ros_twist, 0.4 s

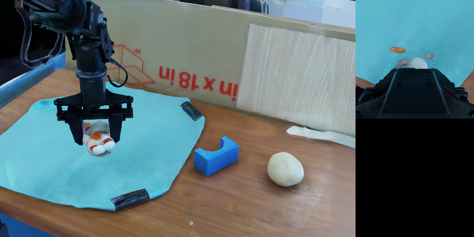R 256 94 64, -2 1 -100, 54 -84 -1, 40. Camera -129 -227 426, 73 38 -57, 46 -89 0

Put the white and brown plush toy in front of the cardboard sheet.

twist: {linear: {x: 0.085, y: -0.094, z: 0.032}, angular: {x: 0.00, y: -0.01, z: -0.01}}
gripper: {position: 0.000}
